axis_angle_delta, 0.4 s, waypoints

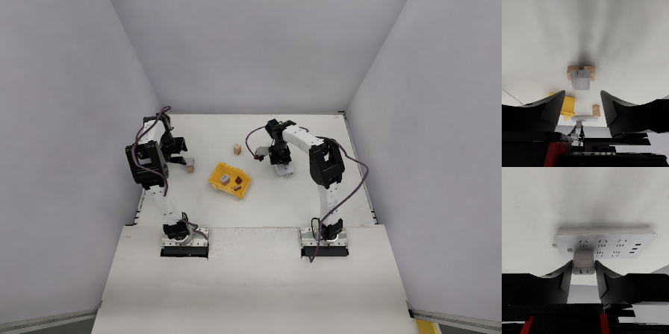R 375 -158 73, 2 -1 -100, 98 21 2, 48. L 376 355 97, -2 0 -100, 100 9 -1, 79. Camera -184 18 974, 49 0 -87, 0 -100 0

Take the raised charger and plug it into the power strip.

right position: 0.0 0.0 0.2; rotation: 0.73 0.68 -0.08 0.5; gripper: 0.4
left position: -0.3 0.2 -0.2; rotation: -0.72 -0.69 -0.03 0.5; gripper: 8.0
